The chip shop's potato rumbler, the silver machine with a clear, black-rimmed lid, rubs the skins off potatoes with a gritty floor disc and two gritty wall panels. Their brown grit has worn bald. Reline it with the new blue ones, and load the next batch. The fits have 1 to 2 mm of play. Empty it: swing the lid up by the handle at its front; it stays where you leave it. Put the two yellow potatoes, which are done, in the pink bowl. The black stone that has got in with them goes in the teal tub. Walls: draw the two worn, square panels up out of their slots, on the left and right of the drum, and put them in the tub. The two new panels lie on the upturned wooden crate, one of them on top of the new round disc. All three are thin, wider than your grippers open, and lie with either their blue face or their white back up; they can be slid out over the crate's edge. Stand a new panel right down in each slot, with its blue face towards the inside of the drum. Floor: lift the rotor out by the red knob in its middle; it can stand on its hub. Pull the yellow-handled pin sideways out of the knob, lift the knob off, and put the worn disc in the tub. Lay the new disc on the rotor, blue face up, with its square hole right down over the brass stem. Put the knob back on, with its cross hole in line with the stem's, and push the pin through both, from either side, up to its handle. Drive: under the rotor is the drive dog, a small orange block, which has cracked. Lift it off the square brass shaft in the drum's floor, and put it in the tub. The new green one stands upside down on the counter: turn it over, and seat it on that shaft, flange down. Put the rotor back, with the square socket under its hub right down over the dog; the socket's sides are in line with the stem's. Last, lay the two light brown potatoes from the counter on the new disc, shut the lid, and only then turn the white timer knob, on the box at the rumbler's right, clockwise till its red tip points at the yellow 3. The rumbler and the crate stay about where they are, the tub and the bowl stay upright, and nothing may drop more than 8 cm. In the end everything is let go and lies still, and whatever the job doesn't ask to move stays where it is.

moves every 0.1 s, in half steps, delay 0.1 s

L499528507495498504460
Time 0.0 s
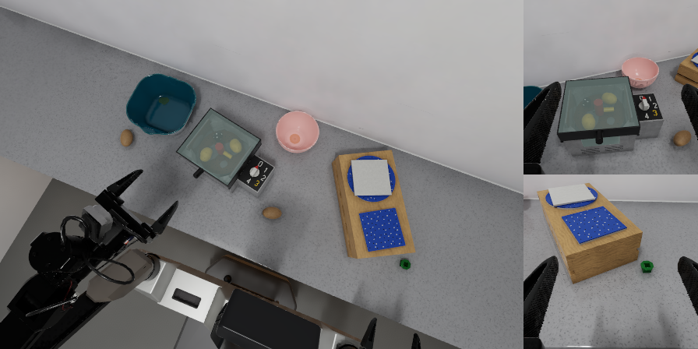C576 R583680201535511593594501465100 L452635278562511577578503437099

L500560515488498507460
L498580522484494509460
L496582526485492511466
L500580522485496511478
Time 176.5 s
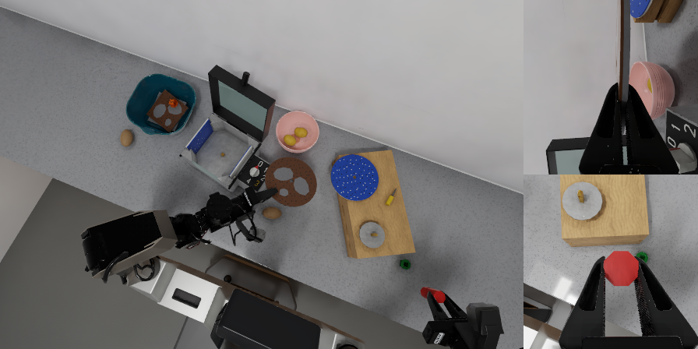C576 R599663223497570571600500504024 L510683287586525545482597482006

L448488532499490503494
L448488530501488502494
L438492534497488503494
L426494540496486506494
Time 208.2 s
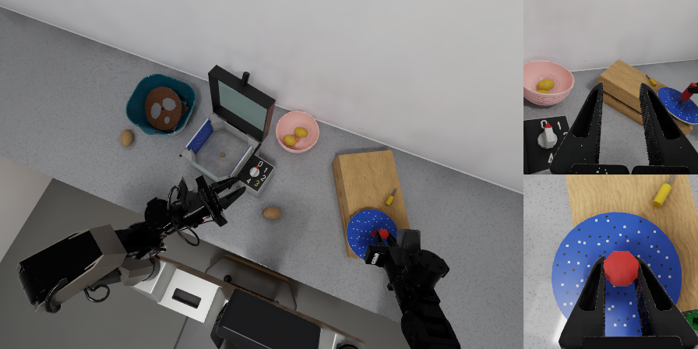C576 R584687256505569572600502492024 L492658285586496550546465418031

R500500500500500500500
R500500500
hold
hold
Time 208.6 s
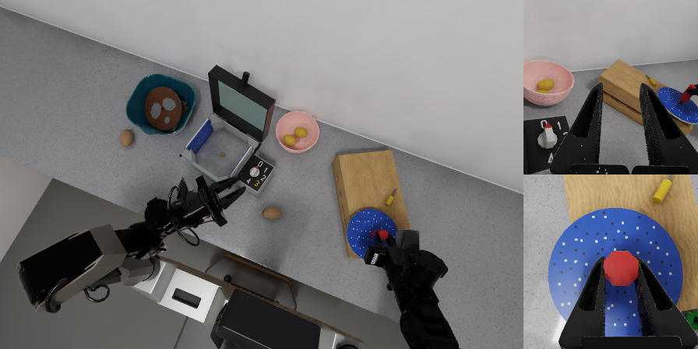C576 R584688256505569572600502492024 L492658285586496550546465418031

hold
hold
R500490500
R500478500
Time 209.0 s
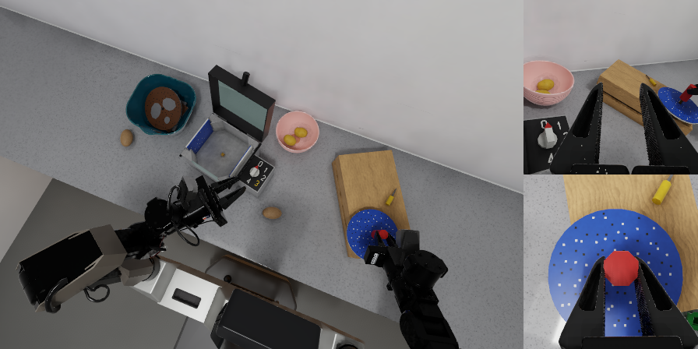C576 R584688256505570572600502492024 L492658285586496550546465418031

R501470502
R501470502
R500482500
R500492500
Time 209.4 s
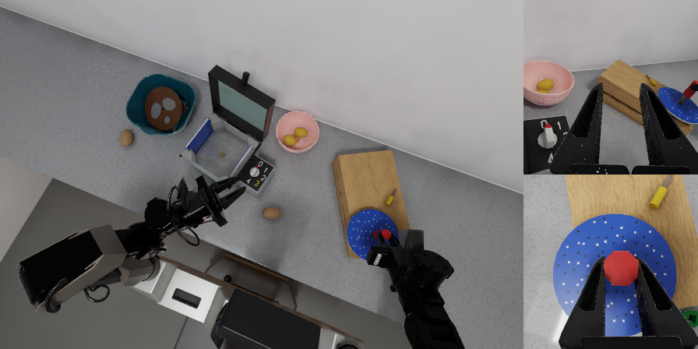C576 R584683256505569572600502492024 L492658285586496550546465418031

hold
hold
R498502501498500501500
R497506499496498502500
R498504501
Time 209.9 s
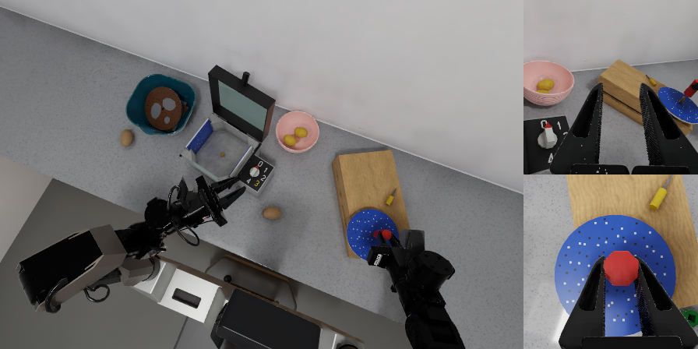C576 R584683256504570572600502492024 L492658285586496550546465418031

hold
R500506500
R500512500
R500518500
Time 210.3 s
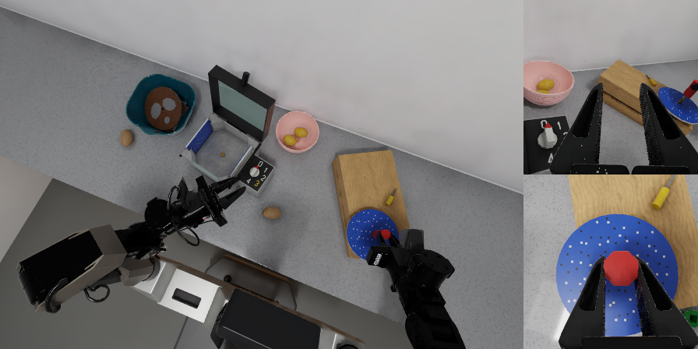C576 R583684256503570571600503493024 L492658285586496550546465418031

R502520499
R501520497
R501518497
R499520498
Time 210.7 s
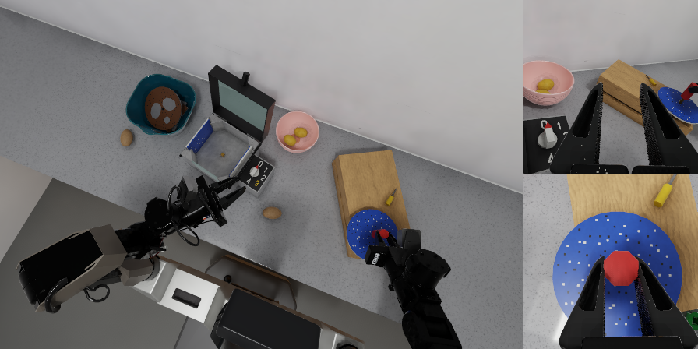C576 R584687256504569572600503492024 L492658285586496550546465418031

R499522498
R498524496
R500500500500500500500
R500500500
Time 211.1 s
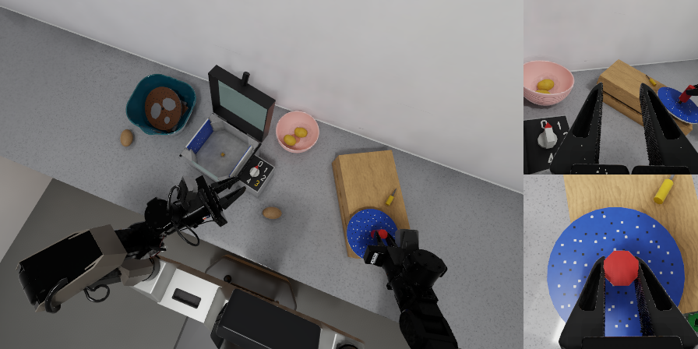C576 R584690256504570571600502492024 L492658285586496550546465418031

hold
hold
hold
hold
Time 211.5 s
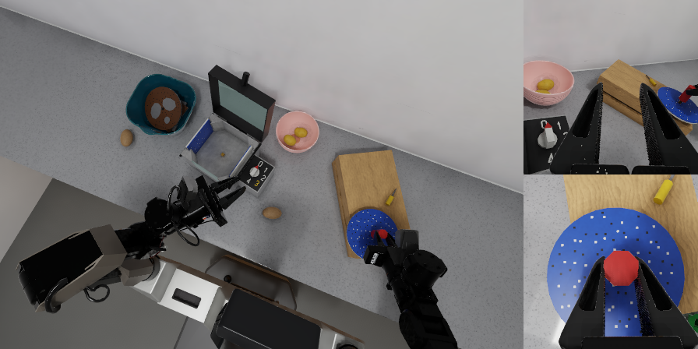C576 R584689256504569572600502492024 L492658285586496550546465418031

R500488500
R500474500
R501464502
R501464502
R501476502
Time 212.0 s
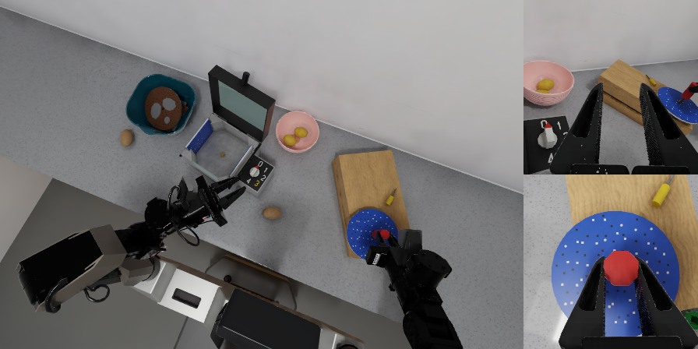C576 R584684256504570572600502492024 L492658285586496550546465418031

R501490502
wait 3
R500504500
R500510500
R499516498
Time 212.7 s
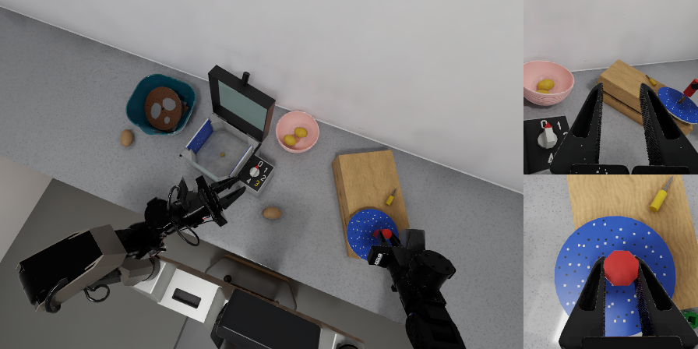C576 R584683257504569573600502492024 L492658285586496550546465418031

R499518498
R499516498
R500514500
R500516500
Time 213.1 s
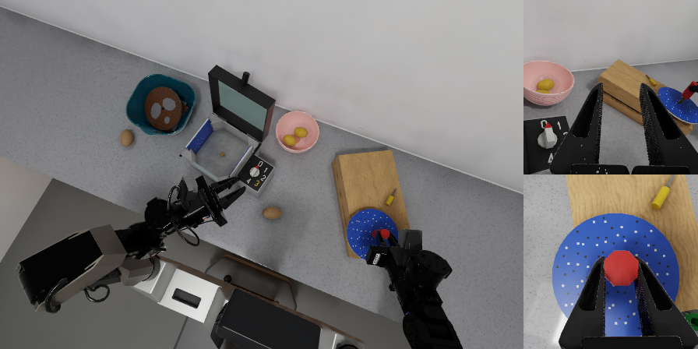C576 R584686257504569572600502492024 L492658285586496550546465418031

R502518499
R501520497
R499516498
R500520496496500500500
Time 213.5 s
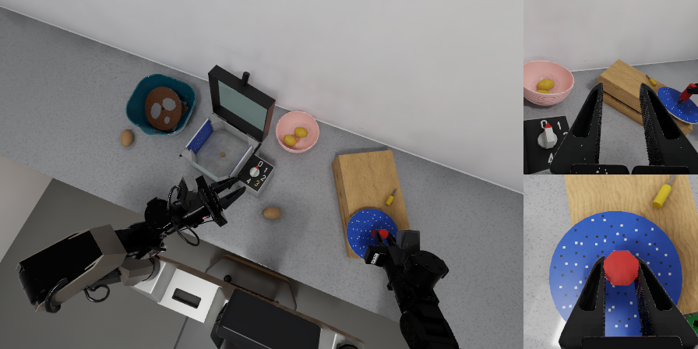C576 R584688257504568573600502492024 L492658285586496550546465418031

R500522496
R500518496
R500520496
R498516496
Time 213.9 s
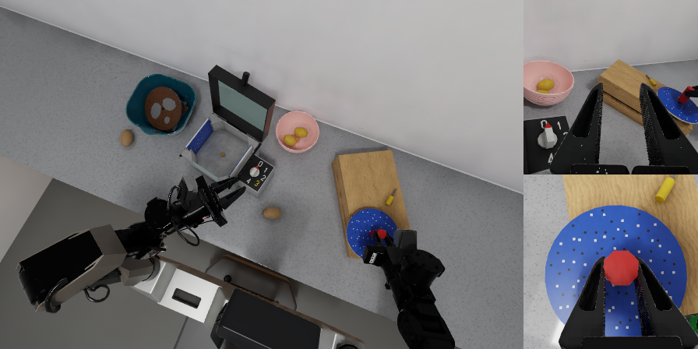C576 R584691256504569572600502492024 L492658285586496550546465418031

R498512496
R501506497
R501504497
R499504498
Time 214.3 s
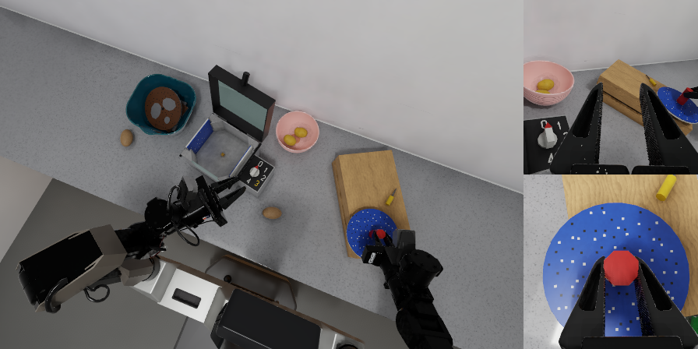C576 R584692256504569572600502492024 L492658285586496550546465418031

R499504498
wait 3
R499502498498500501516
R499502498498500501516
R500500500500500500510
hold
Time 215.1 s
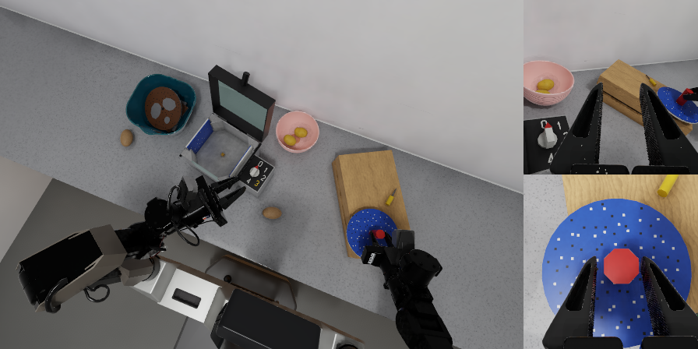C576 R584693256504570571600502492039 L492658285586496550546465418031

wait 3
R499474487
R500452474
R502440478
R505446487504504500500
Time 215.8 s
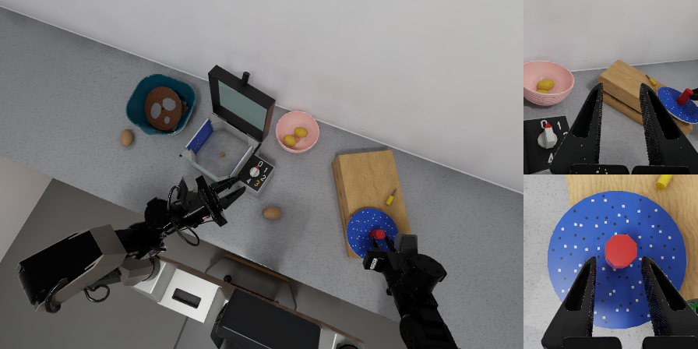C576 R583686252504570571600502492039 L492658285586496550546465418031

R515468511500514500494
R524482531496522502494
R529500553494526500491
R533512562494530500494
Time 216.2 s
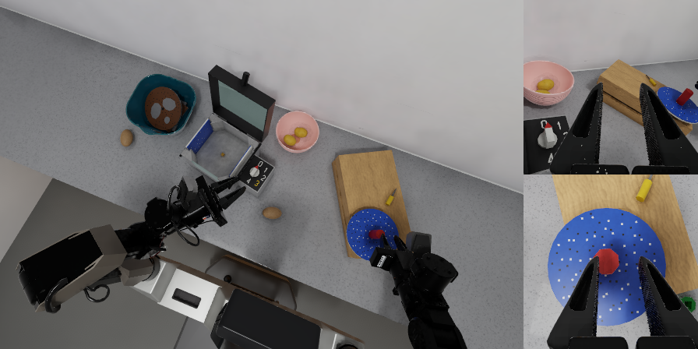C576 R588682256514572568597502478031 L492658285586496550546465418031

R519512546496520500500
R520520544494518500500
R527526549494526502500
R523526545496522500500
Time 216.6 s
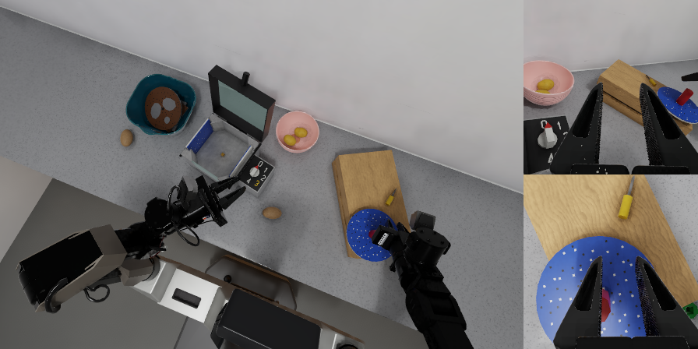C576 R593686266525574562592502461028 L492658285586496550546465418031

R517530536496516500500
R516526532498516501500
R518526532498516501500
R515524526497512499500
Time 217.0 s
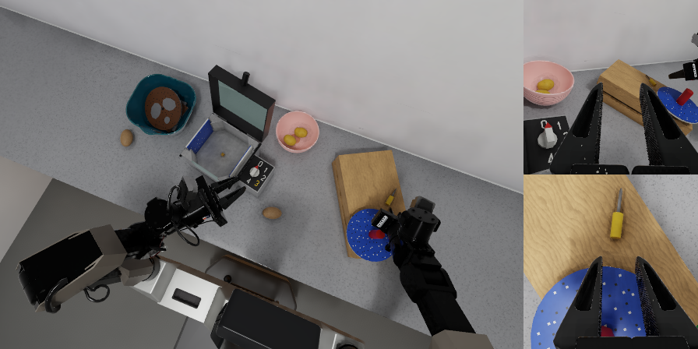C576 R597692272531576557587501451028 L492658285586496550546465418031

R510514518497508499500
R508512514500508500500
R507512512500506500500
R506512510500506500500
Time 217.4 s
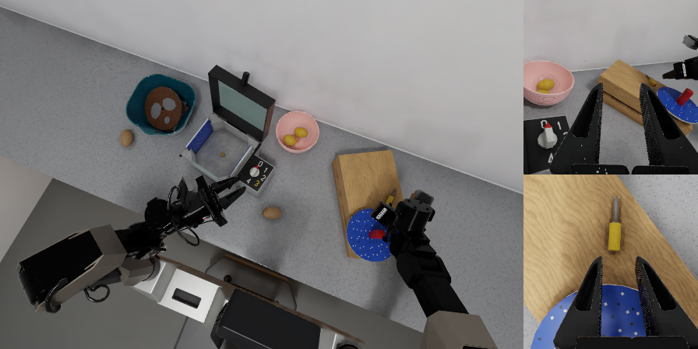C576 R598695275534577554584501446028 L492658285586496550546465418031

R506510510
R506510510500506500500
R506510510
R504508509
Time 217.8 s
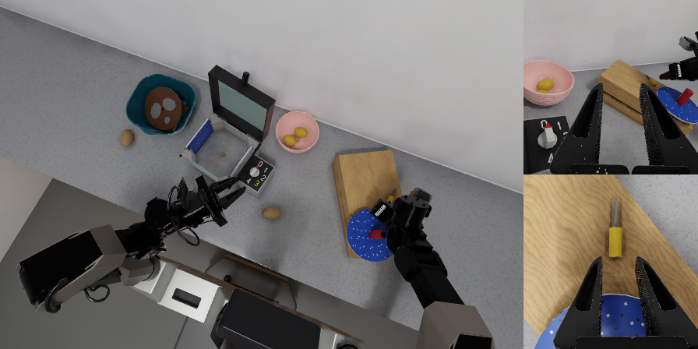C576 R599697277535577553583501444028 L492658285586496550546465418031

R502504506
hold
R503498503
R503496501
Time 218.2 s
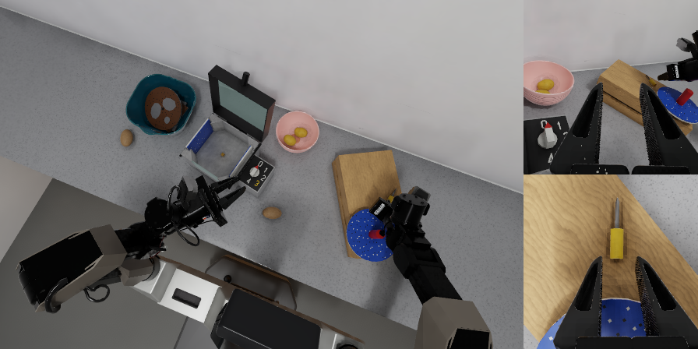C576 R599698277536577553583501444028 L492658285586496550546465418031

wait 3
R505514507499502498500
R509528511
R508538514500502500500
R509536511
R508534510
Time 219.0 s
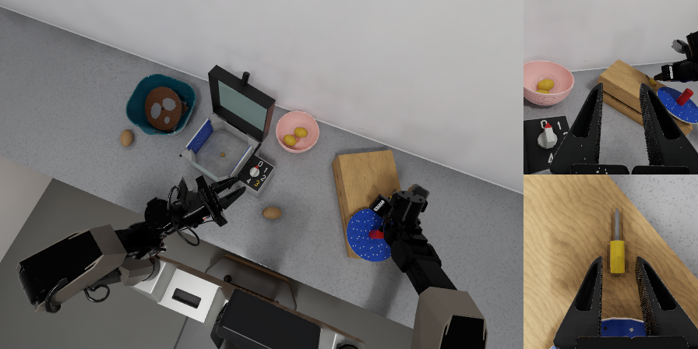C576 R601703281538576553581501442028 L492658285586496550546465418031

R509532511
R503522507
R501510502
R498502501500498500494
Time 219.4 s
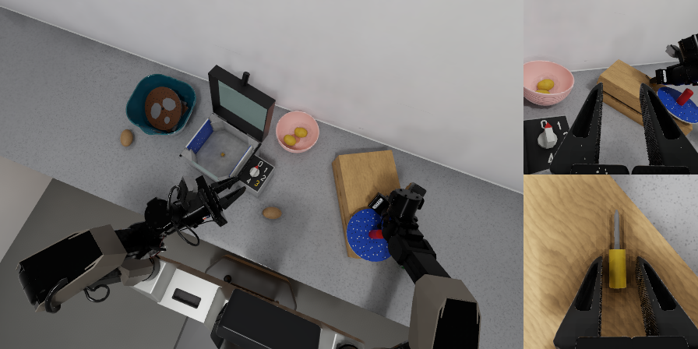C576 R603707282538577552581500441028 L492658285586496550546465418031

R498500501500498500494
R497500499500498500489
R497500499500498500489
R497500499500500500490
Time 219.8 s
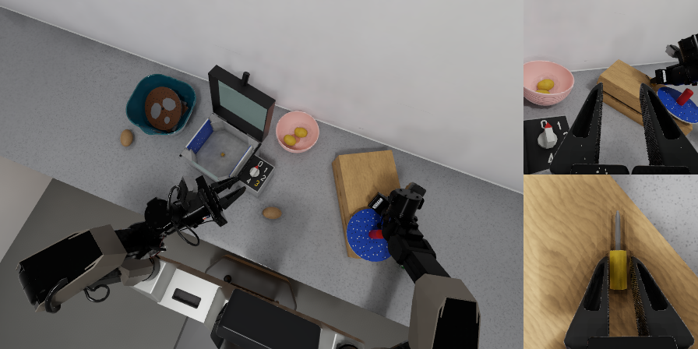C576 R603707282537576553581500442015 L492658285586496550546465418031

R499502498500500500492
R499502498500500500493
R499502498500500500494
R499502498498500501495
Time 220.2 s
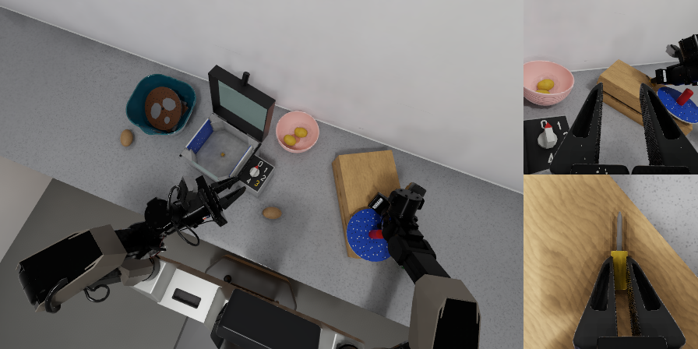C576 R603707282538576553581500442012 L492658285586496550546465418031

R500500500498500501504
R500474500
R500448500
R500434506
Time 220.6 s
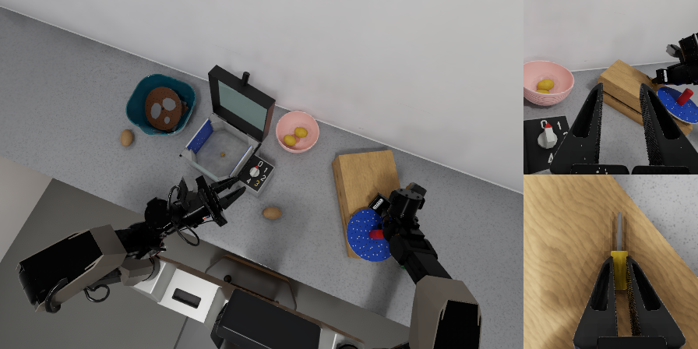C576 R603704281537578551581499442012 L492658285586496550546465418031

R501436508
R500464504
R499486503
hold
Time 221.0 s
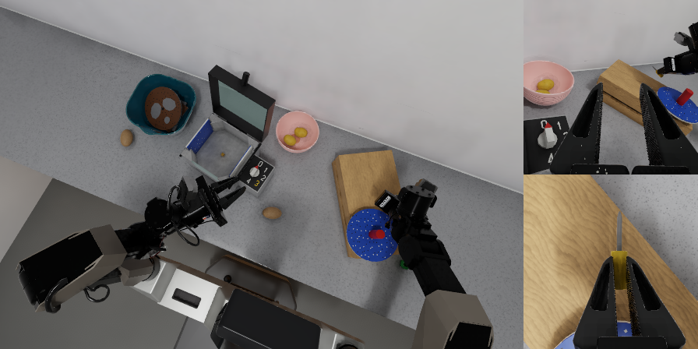C576 R603696282537576553582500442012 L492658285586496550546465418031

hold
hold
R497494471500492500500
R494488444502482499500
R497488451502488499500
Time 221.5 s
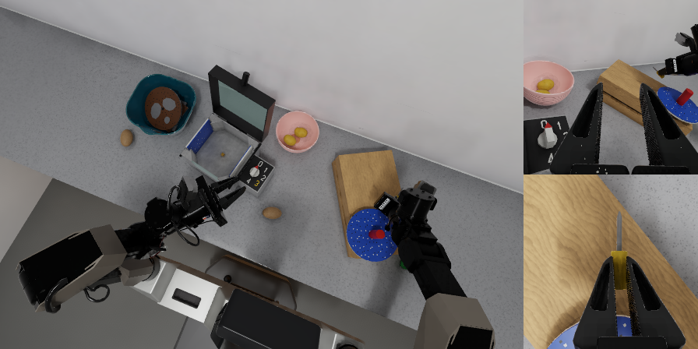C576 R601695277533577555585500448012 L492658285586496550546465418031

R497490451502490499500
R490494439500482500500
R489490422498482501500
R484486426502482499500
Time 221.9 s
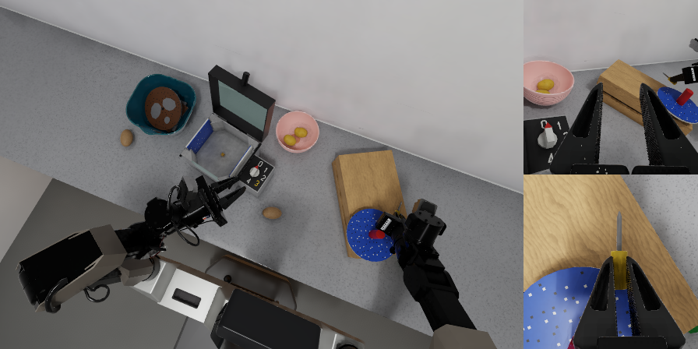C576 R599694266527577558591500458012 L492658285586496550546465418031

R477488429502482499500
R474492433500484500500
R469492435502484499500
R464494435502482499500
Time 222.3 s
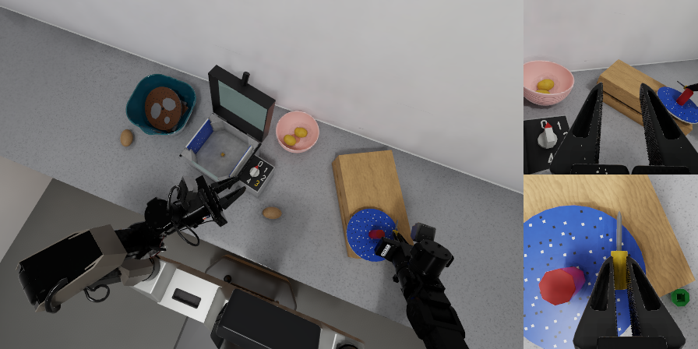C576 R594692252520576562595500469012 L492658285586496550546465418031

R461494438502482499500
R476496462502490499500
R474500470502490499500
R472504468500488500500
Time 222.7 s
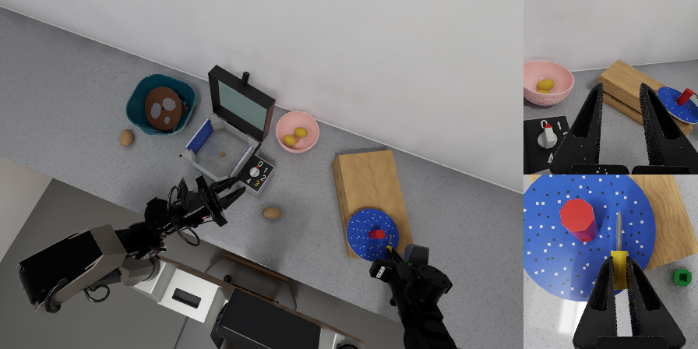C576 R588691244515576564597500478013 L492658285586496550546465418031

R470504469500488500500
R482502482502492499500
R484508487500492500500
R484510492500492500500
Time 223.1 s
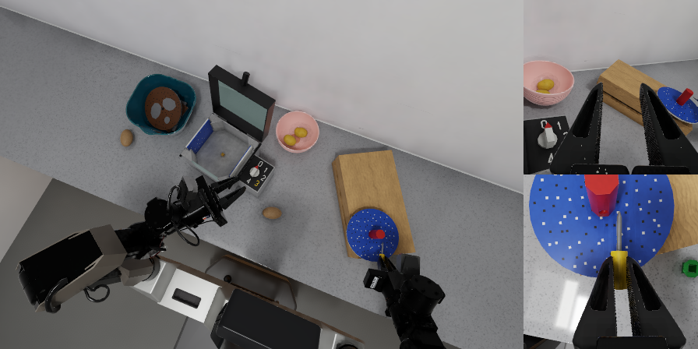C576 R584692239510576565599500484013 L492658285586496550546465418031

R484510494502494499500
R491510499
R497512503
R500514506
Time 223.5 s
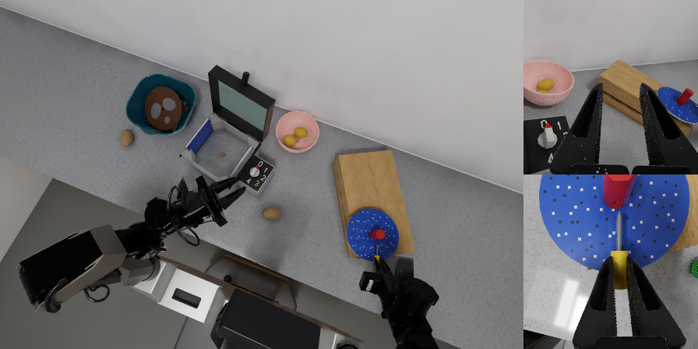C576 R582694239509575566599500487013 L492658285586496550546465418031

R499516507
R500514506
R500508504
hold
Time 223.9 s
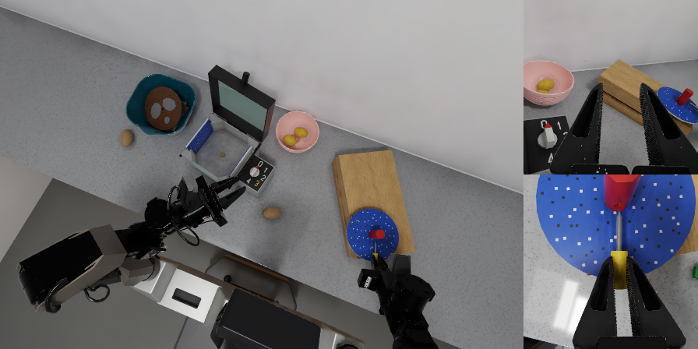C576 R582696240509575566599500487013 L492658285586496550546465418031

hold
hold
R503506501497496499500
R505512502494492500500
R506510504494494500500
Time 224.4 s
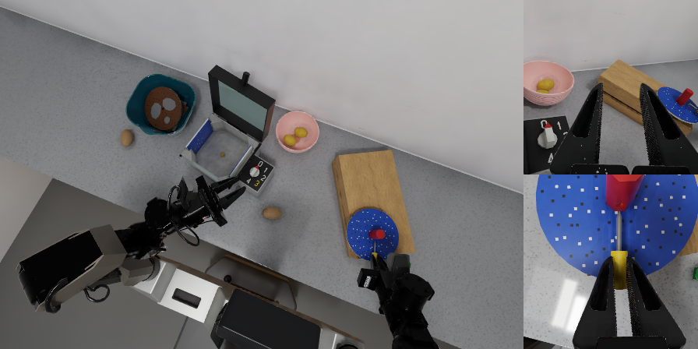C576 R582697240506576565600500490013 L492658285586496550546465418031

R506504504
hold
R502498506
R503498512
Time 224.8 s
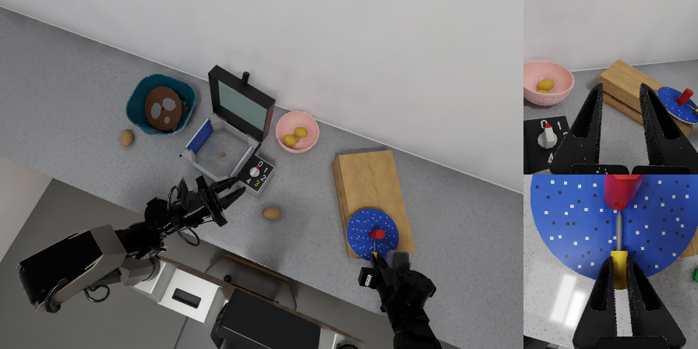C576 R582698241506577564600499491013 L492658285586496550546465418031

R502500516
R501500517
R501500513
R500500500
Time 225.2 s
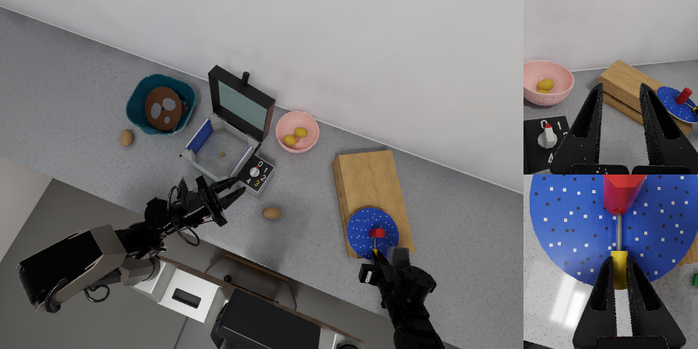C576 R583698243506577563600499491013 L492658285586496550546465418031

R500500500
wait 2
R500500494
R500500489
R498500486
R498498484
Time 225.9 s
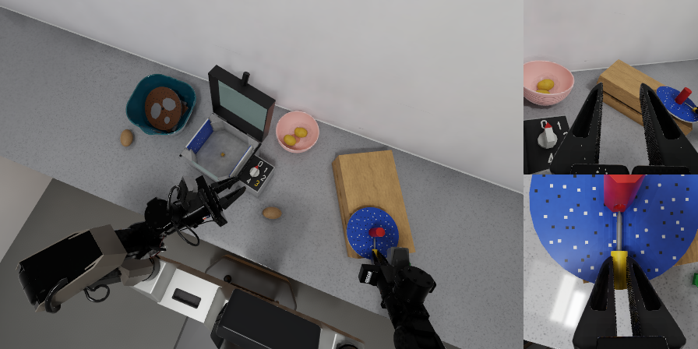C576 R583698242506577563600499491013 L492658285586496550546465418031

R499498483
R499500487
R500500494
hold
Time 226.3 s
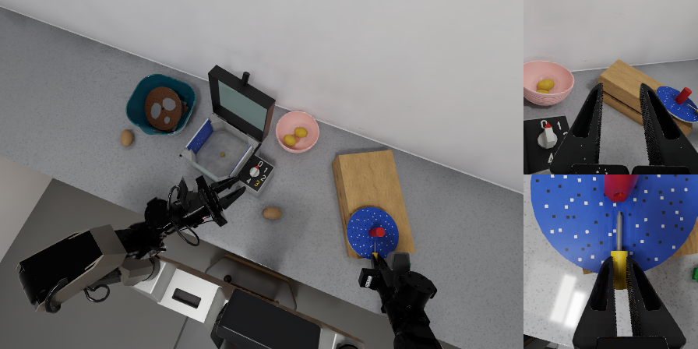C576 R582698240506577564600499491013 L492658285586496550546465418031

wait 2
R502500504
R503500512
R502500510
R500500506
hold
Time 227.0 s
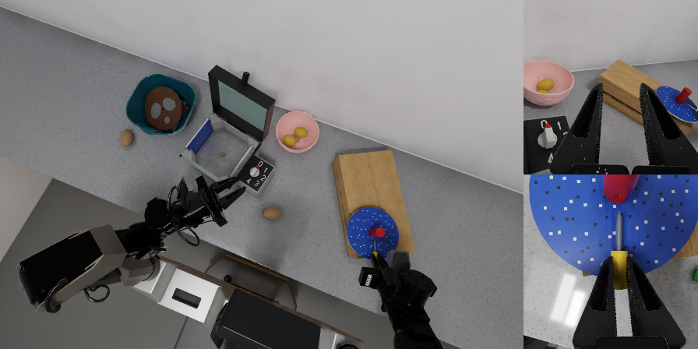C576 R583698241506577563600499491013 L492658285586496550546465418031

R501498508
R502500514
R501500519
R501500517
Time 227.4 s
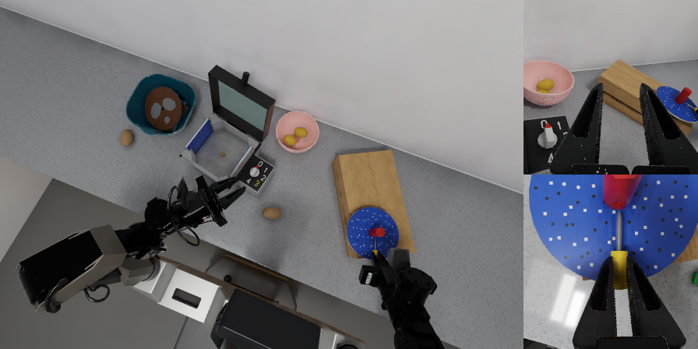C576 R583698242506577563600500491013 L492658285586496550546465418031

R502498514
R502498514
R501498519
R503496523
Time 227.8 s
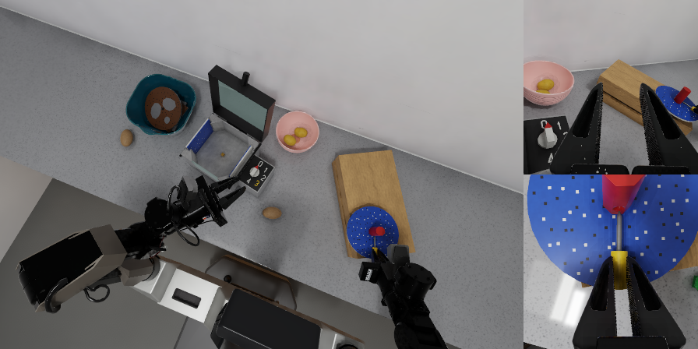C576 R583699244506578563600500491013 L492658285586496550546465418031

R501496523
R501496519
R500500500500500500500
R500500500
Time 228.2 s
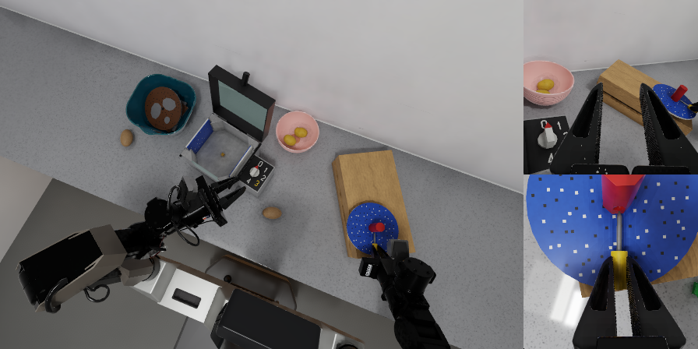C576 R583699246506578562600499491013 L492658285586496550546465418031

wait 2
R499500492
R499500483
R498500479
R498500486
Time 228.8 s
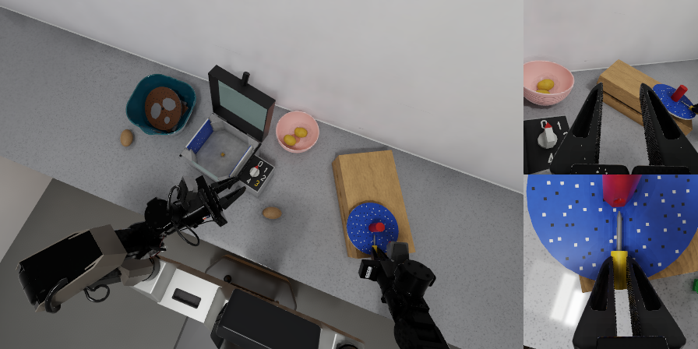C576 R583699244506578563600499491013 L492658285586496550546465418031

R499500487
R498500486
R499498483
R500500485
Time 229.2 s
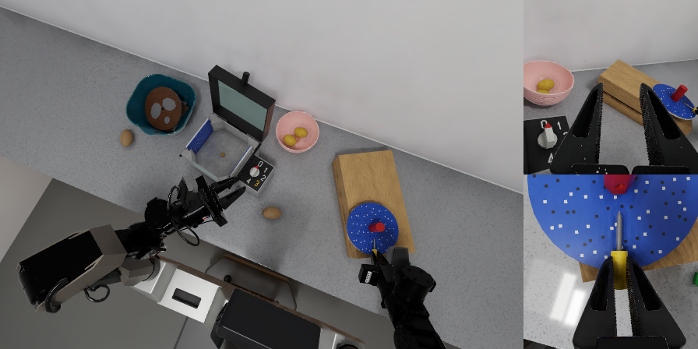C576 R583698242506577563600499491013 L492658285586496550546465418031

R501500491
R500502496
hold
hold
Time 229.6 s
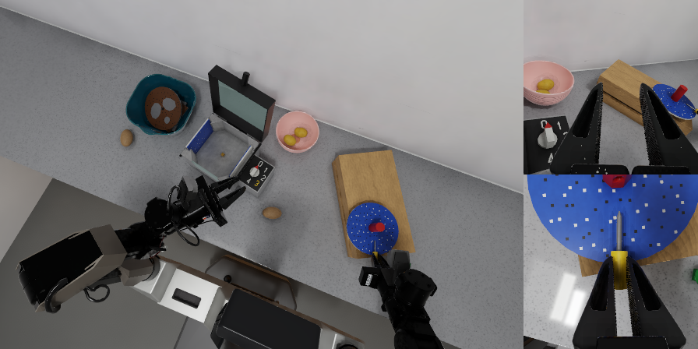C576 R583698241506577563600499491013 L492658285586496550546465418031

R502498506500494500500
R505496511501490502500
R506494515499492503500
R506496510498494501500
R505498511
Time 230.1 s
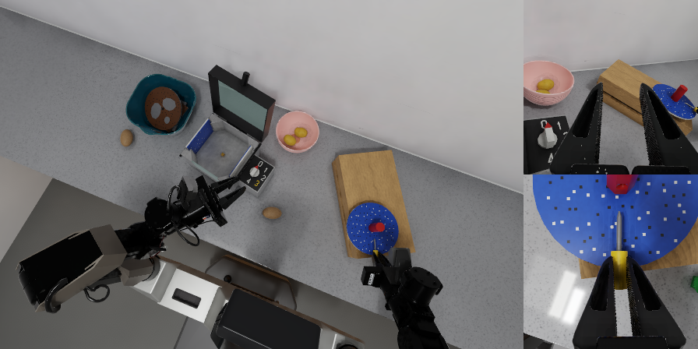C576 R583697242501578563600500498013 L492658285586496550546465418031

R504500514
R501500517
R500498511
R500498504
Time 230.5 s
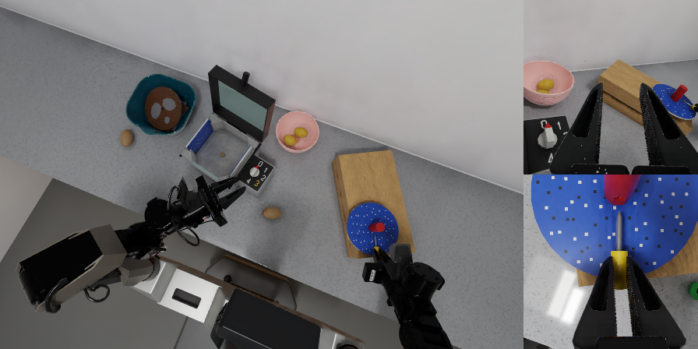C576 R584697245501578563600500498013 L492658285586496550546465418031

hold
hold
R499500509
R499498513
R500498515
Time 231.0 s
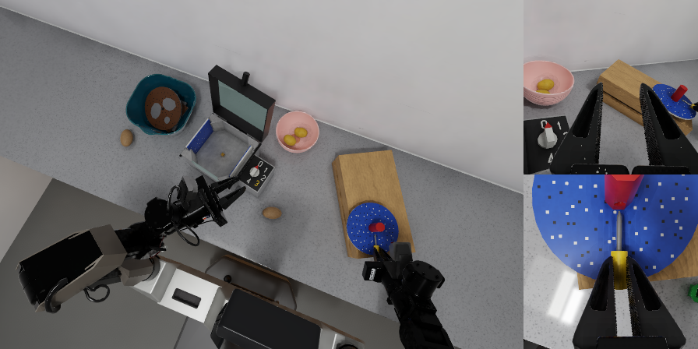C576 R584697246501578563600500498013 L492658285586496550546465418031

R502500514
R502500514
R500502515
R500500515
